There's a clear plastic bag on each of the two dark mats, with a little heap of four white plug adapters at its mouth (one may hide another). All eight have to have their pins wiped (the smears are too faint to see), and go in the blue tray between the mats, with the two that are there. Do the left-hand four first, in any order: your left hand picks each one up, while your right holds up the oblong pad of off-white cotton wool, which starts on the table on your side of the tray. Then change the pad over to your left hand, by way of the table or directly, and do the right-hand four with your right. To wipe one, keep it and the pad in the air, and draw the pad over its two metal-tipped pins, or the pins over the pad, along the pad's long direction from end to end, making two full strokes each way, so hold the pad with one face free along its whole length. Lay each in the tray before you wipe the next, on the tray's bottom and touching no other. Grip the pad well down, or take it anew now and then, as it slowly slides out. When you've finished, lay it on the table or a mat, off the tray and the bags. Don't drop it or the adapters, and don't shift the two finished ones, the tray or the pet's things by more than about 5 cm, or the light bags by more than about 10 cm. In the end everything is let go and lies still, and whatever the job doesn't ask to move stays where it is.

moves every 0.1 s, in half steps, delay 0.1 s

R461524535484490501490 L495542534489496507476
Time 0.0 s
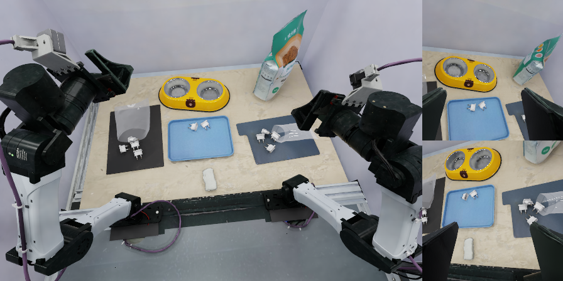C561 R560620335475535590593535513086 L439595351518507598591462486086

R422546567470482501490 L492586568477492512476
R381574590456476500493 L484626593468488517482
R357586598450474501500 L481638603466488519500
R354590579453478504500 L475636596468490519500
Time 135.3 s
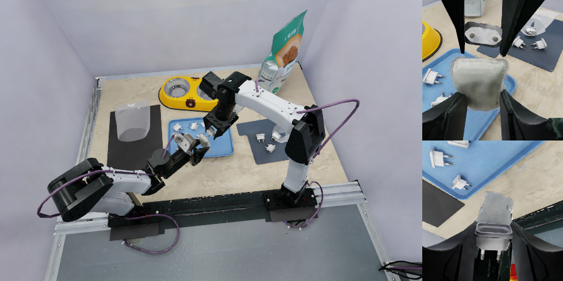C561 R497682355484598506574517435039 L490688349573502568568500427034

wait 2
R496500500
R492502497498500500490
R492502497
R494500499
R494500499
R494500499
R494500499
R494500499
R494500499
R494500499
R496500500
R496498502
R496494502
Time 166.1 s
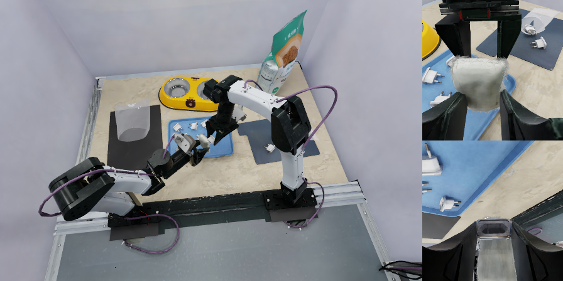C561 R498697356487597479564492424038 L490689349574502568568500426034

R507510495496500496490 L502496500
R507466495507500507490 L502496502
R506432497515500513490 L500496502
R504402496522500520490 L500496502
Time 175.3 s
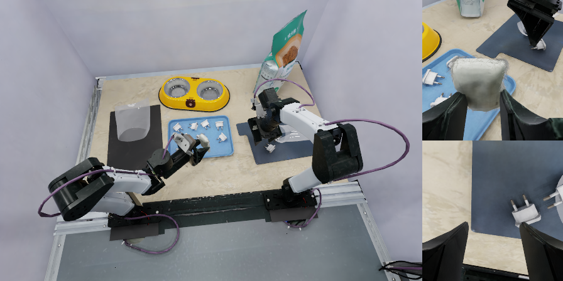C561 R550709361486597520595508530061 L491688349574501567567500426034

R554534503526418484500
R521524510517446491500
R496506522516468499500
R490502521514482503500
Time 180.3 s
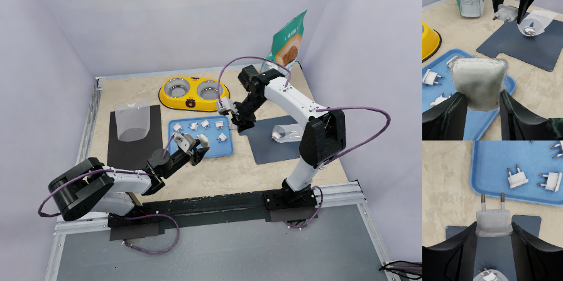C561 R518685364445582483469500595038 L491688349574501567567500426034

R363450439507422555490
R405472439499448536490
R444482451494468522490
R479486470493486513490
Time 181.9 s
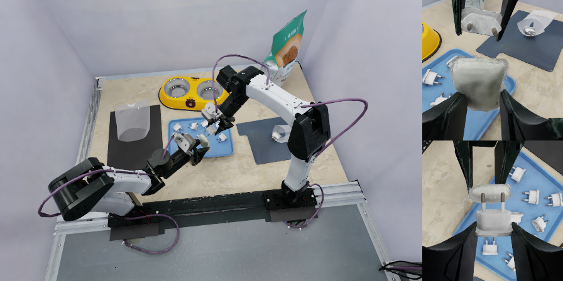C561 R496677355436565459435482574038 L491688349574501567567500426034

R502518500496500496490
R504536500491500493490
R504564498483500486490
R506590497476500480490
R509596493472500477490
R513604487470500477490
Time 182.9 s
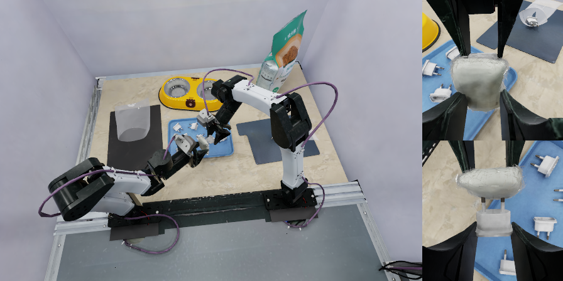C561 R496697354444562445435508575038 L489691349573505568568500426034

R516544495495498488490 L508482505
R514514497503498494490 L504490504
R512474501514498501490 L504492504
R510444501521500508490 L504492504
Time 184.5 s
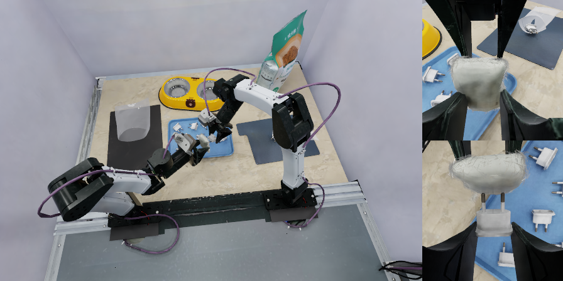C561 R497696356444565448435505576038 L490689349573503568568500427034

R507558485483500486490 L502492500
R507548485487498489490 L502490500
R505518486494498495490 L502490500
R505494488500498500490 L502490500
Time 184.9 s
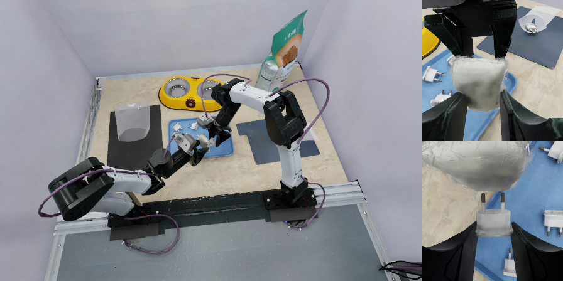C561 R498703355447564444436514576038 L490689349573503568568500427034

R503446492515498511490 L500492500
R501404494526498518490 L500496500
R498368496536498527490
R498354496541498530490
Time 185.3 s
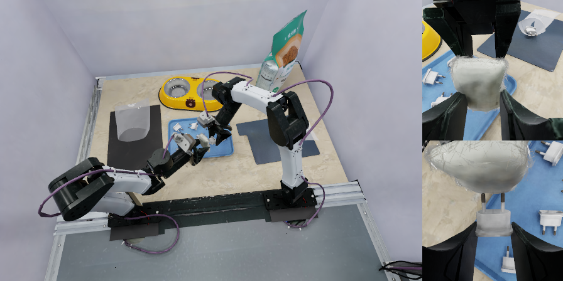C561 R497697355445565448435506576038 L490688350573502568568500427034

R498382496534498525490
R496412498524498518490
R496448500515498511490 L500504500
R496474498507498507490 L500504500
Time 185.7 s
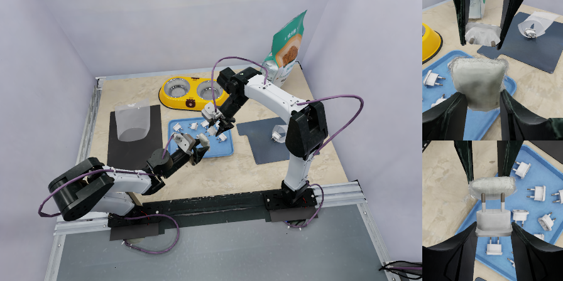C561 R497680356437565459436486575038 L490688350573501568568500427034

R499486494506498503490 L500504500
R499486494 L500504500
R501486494
R500486496
R502486498
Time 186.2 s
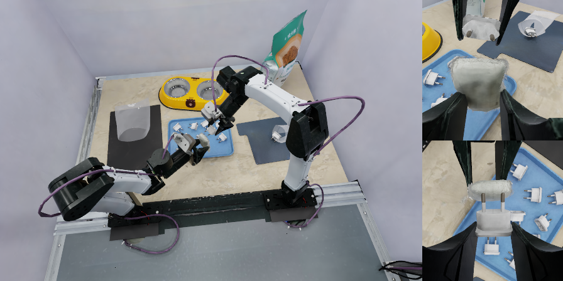C561 R497679356436565459436484575038 L490688350573501568568500427034

R500490498
R500496500
hold
R502504502
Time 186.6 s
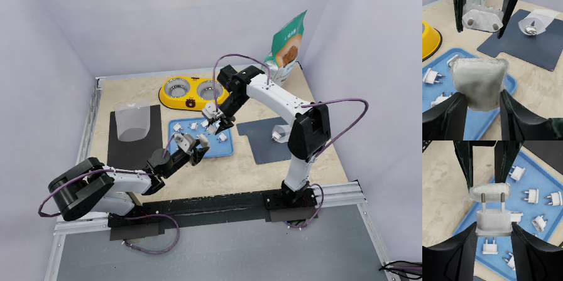C561 R497677355435565460436482574038 L490689349573502568568500427034

R502504502
R502504502
R502504502
R502504502
R502502502
R502504502
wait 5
R524510524490526479490 L474498526500488500490
R548518544480550458490 L449498554500478500490
R543526540469576441490 L423498573500468500490
R531534531464596432490 L408498582500462500490
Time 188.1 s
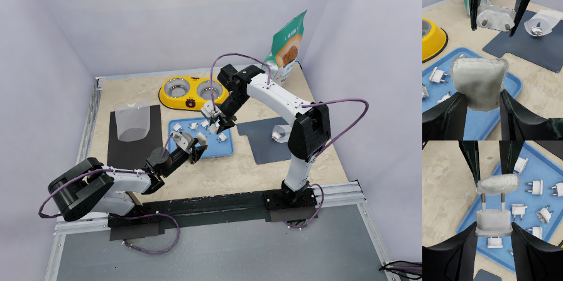C561 R499678357438570464442489580038 L487689353569502572572500431034

R515548513460610430490 L407498572500464500490
R501554508464620432490 L406498568500464500490
R491558505471626439490 L436498544500476498490
R493564509475634444490 L466500523500488500490
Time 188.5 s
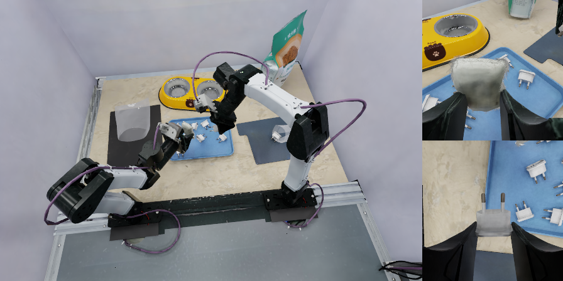C561 R502681358449583479485515598038 L472689365553502585585500447034

R495570510480640452490 L491500507
R493570511488644459490
R487576511495646467490
R483572513502646474490
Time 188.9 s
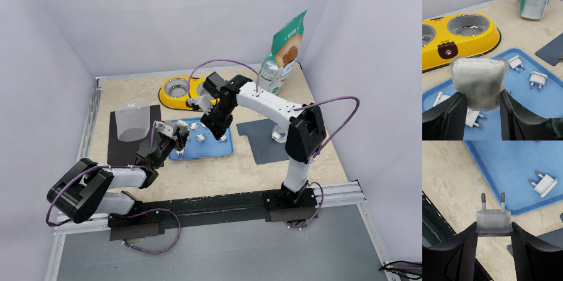C561 R502690356465594496546521586038 L469688367550502586586500450034

R479578512511648485490
R475584514519648492490
R476600516519626492490
R476606522519602490490
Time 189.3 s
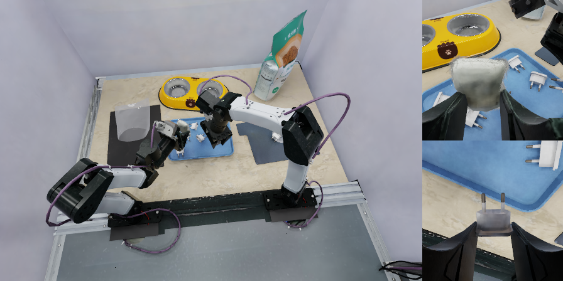C561 R501703353483598513590510543038 L469688367551502586586500449034

R477594530515568491490
R489590529507544489490
R498570520505526488490
R500552518505516490490
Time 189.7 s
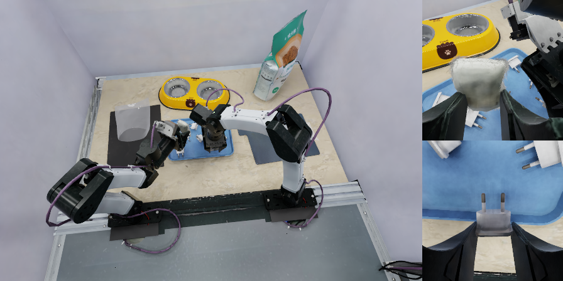C561 R498715354494598520599503514038 L469689367551502586586500449034

R501540516505512492490
R501534514505510492490
R501526514505508494490
R499518514506508497490
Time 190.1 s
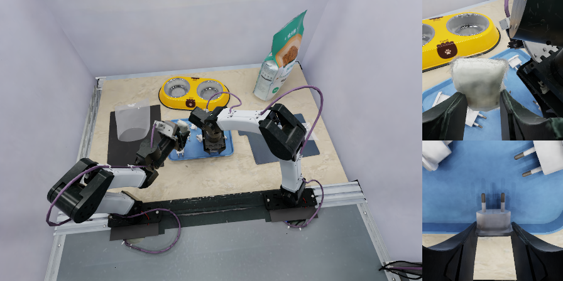C561 R498719354497598519599501511038 L469689367551502586586500449034

R499514514506506497490
R499512516508506497490
R499512516508506497490
R499510514506506499490
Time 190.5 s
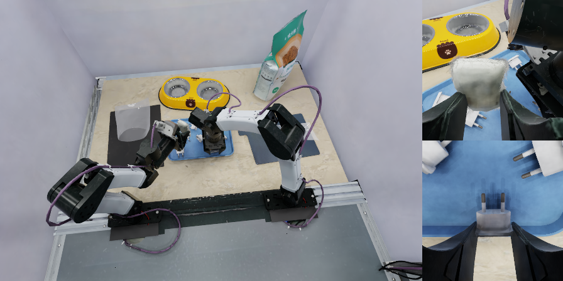C561 R499720355498598519600500510038 L469689367551502586586500449034

R497508510
R498504504
hold
hold
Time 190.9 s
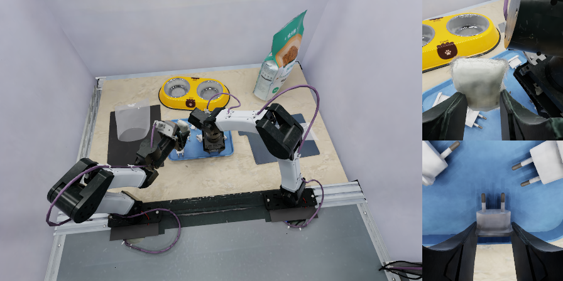C561 R498721356499598522600499507038 L469689367551502586586500449034

hold
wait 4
R502500498500498498518
R502500498498498498518
R502500498500498498517
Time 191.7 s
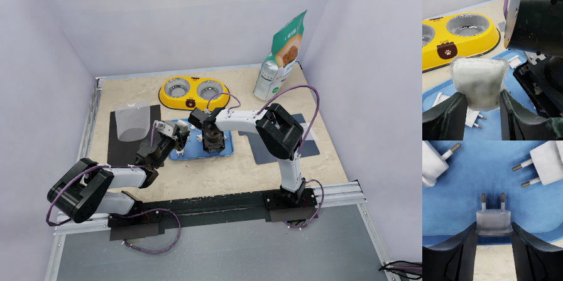C561 R498721356499598522600499507045 L469689367551502586586500449034

hold
hold
hold
hold
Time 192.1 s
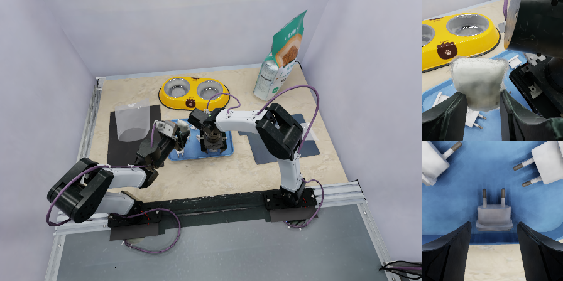C561 R498721356499598522600499507054 L469689367551502586586500449034

R502474498504500504500
R502446498507500513500
R500426496511498517500
R501410494514498521500
R542420504499514506460
R585444510481530486460
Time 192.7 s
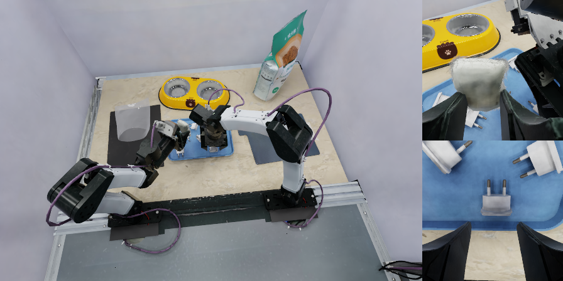C561 R498712357492596527600506508049 L469689367551502586586500449034

R633472522474544482469 L530498479500510498490
R655480536477554488495 L562498457500522498490
R666488531480556496500 L586498437500532498490
R665488521484554501500 L595498424500536498490
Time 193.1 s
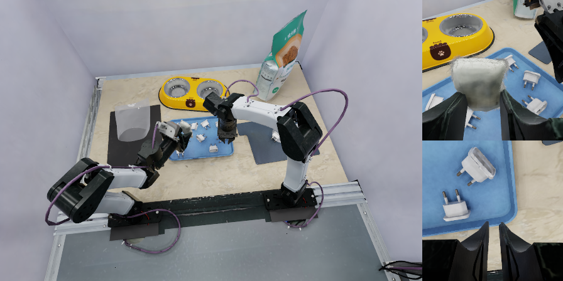C561 R516709363505598520599497487012 L474689364556502583583500444034

R657486518488552503500 L587498422500534498490
R651490522490550505500 L582498419500534500490
R651494522490548503500 L553498445500522500490
R651494522490546503500 L527498470500510500490
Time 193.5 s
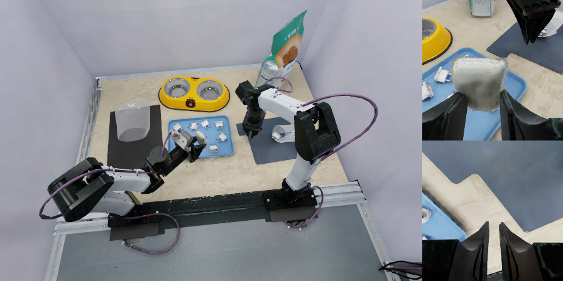C561 R539708368511598514592495461012 L487688353570502571571500430034

R629512512484538501500 L507498493
R608530500478530500500
R559528493480514502500
R525520490486506503500
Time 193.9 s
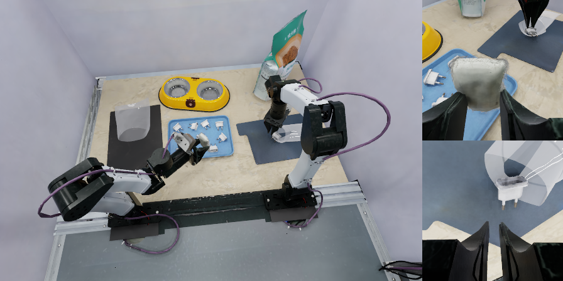C561 R563710373516599503578489438012 L490688350573502568568500427034

R503500494496500504500
R496490498
R496490498
R496490498
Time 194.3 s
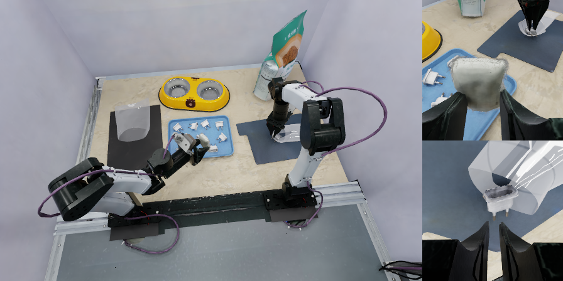C561 R565713372517599499577486438012 L491688350573502568568500427034

R496490500
R496492500
R496492502
R498492504
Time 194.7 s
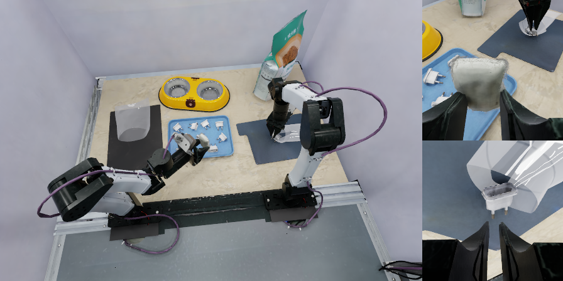C561 R565713371516599498577486438012 L490688350573502568568500427034

R497492506
R500494504
R500496504
hold
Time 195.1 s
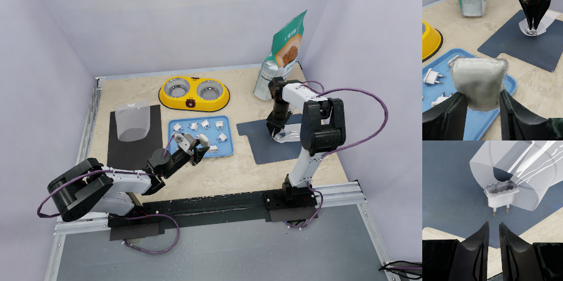C561 R565712371515599499578488438012 L490688350573502568568500427034

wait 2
R498508498496498500500
R495516493494498499500
R495524491490498499500
R495532488486498499500
R497532488486498499500
R497534488486498499500
R497532488486498499500
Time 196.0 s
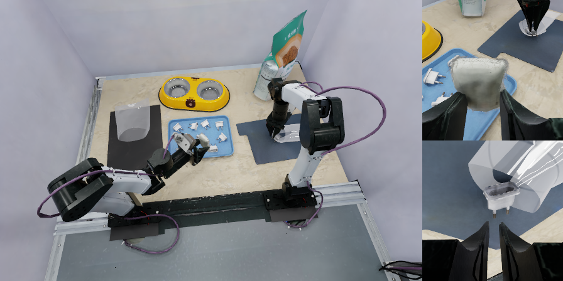C561 R565713371515599497578486439012 L490688350573502568568500427034

R497532488486498499500
R497534488486498499500
R497532488486498499500
R497526490488498499500
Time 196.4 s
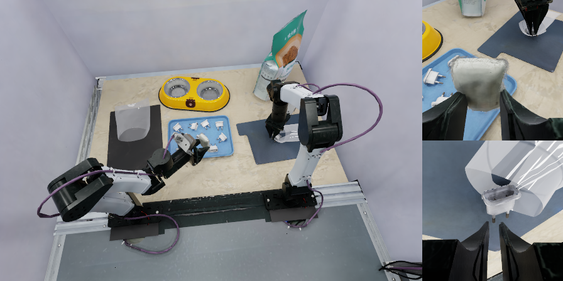C561 R565716370515599493578484439012 L490688350573502568568500427034

R497522492490498499500
R497518492492498499500
R497516494494498499500
R497516494494498499500
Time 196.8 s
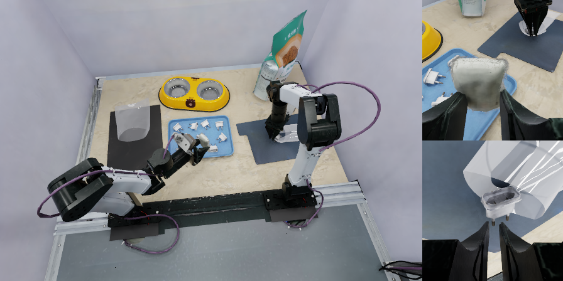C561 R565717370515598491578482439012 L490688350573502568568500427034

R497514494494498499500
R498510496
R498504498
hold
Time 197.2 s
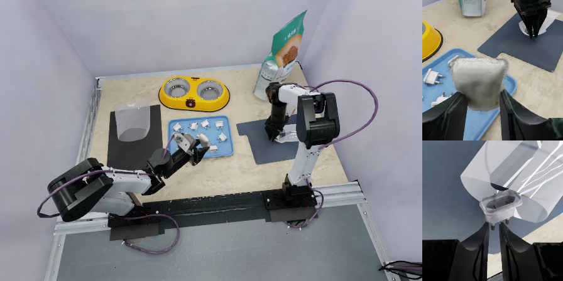C561 R565718369516598488578480440012 L490688350573502568568500427034

hold
hold
R500500500500500500488
R498500500500500500488
R500500500500500500494
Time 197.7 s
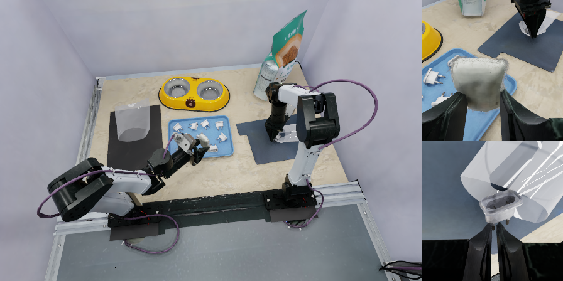C561 R565719369516598488578480440005 L490688350573502568568500427034

hold
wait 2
R490494497504496500497
R482486494506492501497
R459484488506482501497
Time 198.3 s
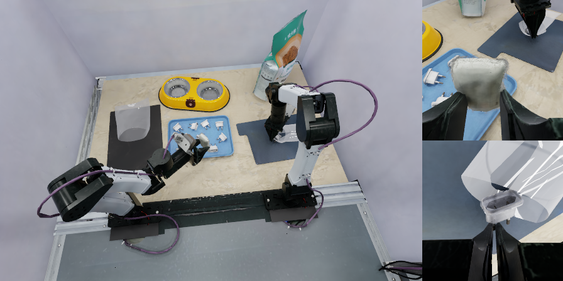C561 R565719369516598488578480440003 L490688350573502568568500427034

R447482485508476501497
R453484484506480501497
R461492482504482500497
R473498484500488500497
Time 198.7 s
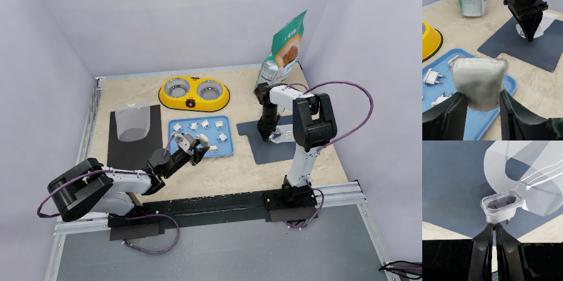C561 R556717368517598493585482451004 L490688350573502568568500427034

R477502484498488500497
R479502484498490500497
R481504484498490500497
R487504487498494500497
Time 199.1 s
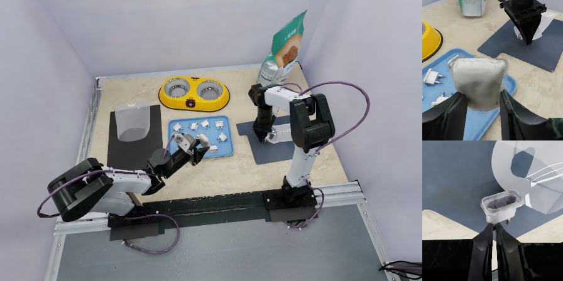C561 R552717367517598494588482456004 L490688350573502568568500427034

R493510489496496498497
R495514490494496497497
R495520490492496497497
R497520492492498497497
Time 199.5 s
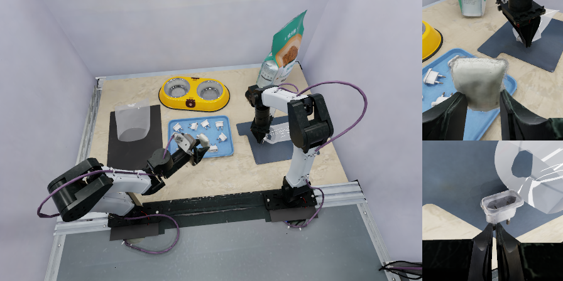C561 R550717366517598494589482459004 L490688350573502568568500427034

R498512496
R500506498
R500504498
R500506498
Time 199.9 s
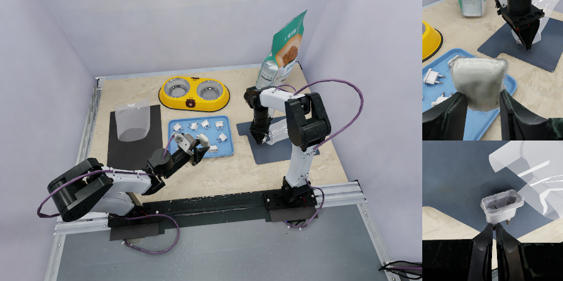C561 R549719365518598491589480460004 L490688350573502568568500427034

R500506498
R500506498
R500504498
R500504498
R500504498
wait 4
R502502500500500500514
R502502500500500500509
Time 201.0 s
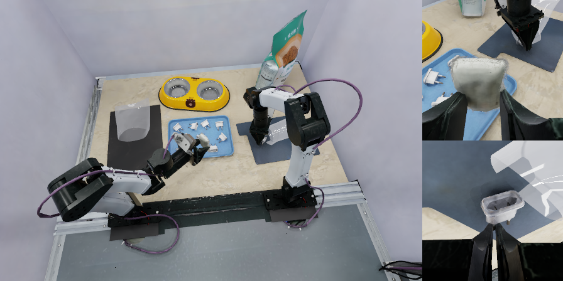C561 R549719365518598491589480460004 L490688350573502568568500427034

R502500500500500500507
R502496500
R500494500
R500494500
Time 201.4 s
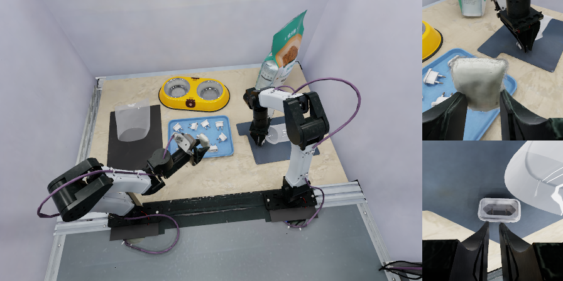C561 R549720365519598490589479460012 L490688350573502568568500427034

R500494500
R500482500508500503500
R500470502512500503500
R500460502516500505540
R500458502516500505540
R512458523519498516540
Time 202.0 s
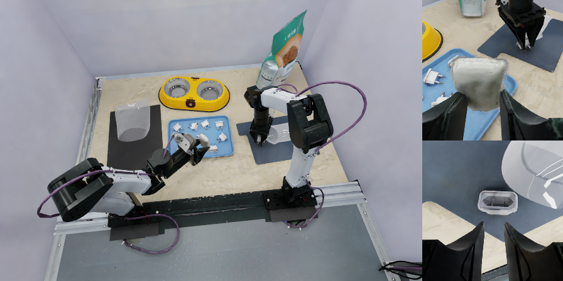C561 R549717366517599495590483459036 L490688350573502568568500427034

R524458546522498526514
R531484555521498530508
R533510555521498532500
R515520535514494523500
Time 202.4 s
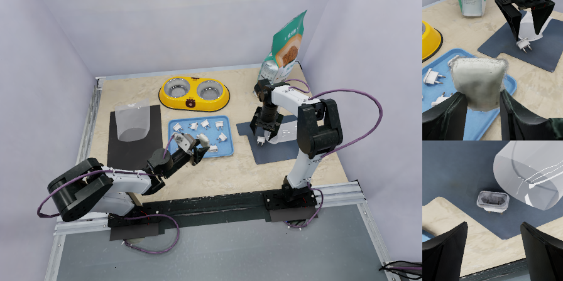C561 R552712369508600503590494457063 L490688350573502568568500427034

R500516520509492515500
R492504517509492509500
R493502513508494505500
R497502510504496502500
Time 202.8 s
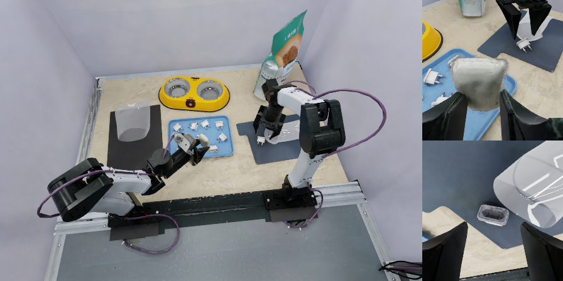C561 R554714373499600507591504459063 L490688350573502568568500427034

R497500506
R499500506
R500500504
hold
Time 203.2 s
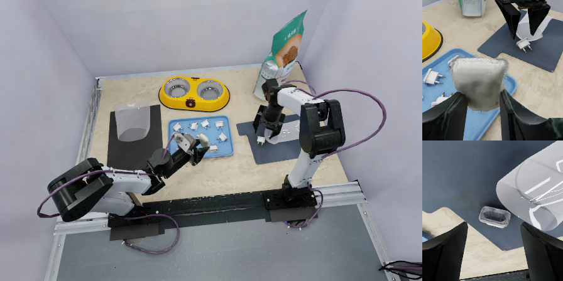C561 R554714374499600508592505460063 L490688350573502568568500427034

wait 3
R495510493496498500500
R489522487492492499500
R491534485486494497500
R494544481482494496500
R496540482484496497500
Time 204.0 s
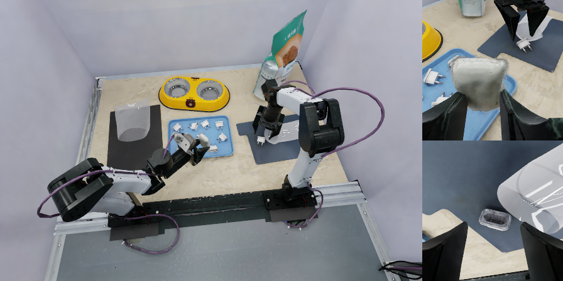C561 R554716373499600506592504461063 L490688350573502568568500427034

R497528488488496497500
R497514492494498499500
R497510492
R497510492
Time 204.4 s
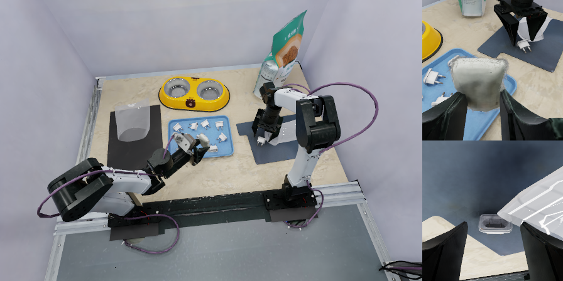C561 R554719372499600502592501461063 L490688350573502568568500427034

R497510492
R497510492494498499500
R497510492
R497510492
R497510492
R497508494
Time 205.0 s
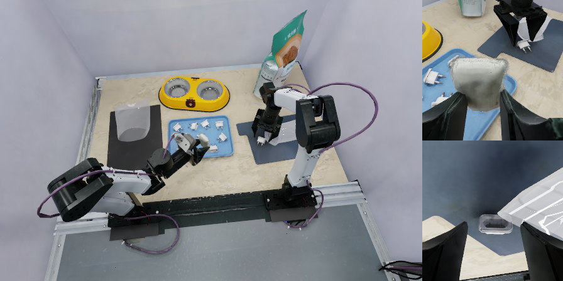C561 R554720372499600502593501462063 L490688350573502568568500427034

R496488500504500500500
R494468503512500503500
R493448509520500504500
R493430515526500506500
R493438515524500504500
R495458510516500503500
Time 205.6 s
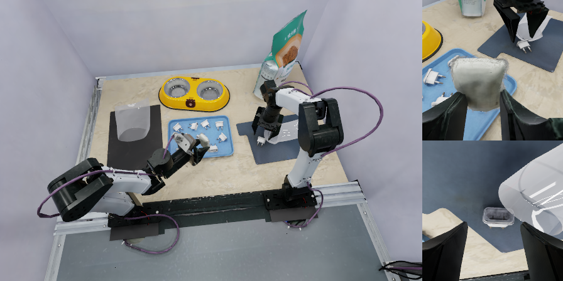C561 R553715373498600509593505463063 L490688350573502568568500427034

R498478504508502501500
R500486502
R500486502
R500486502
R498486502
R498486502
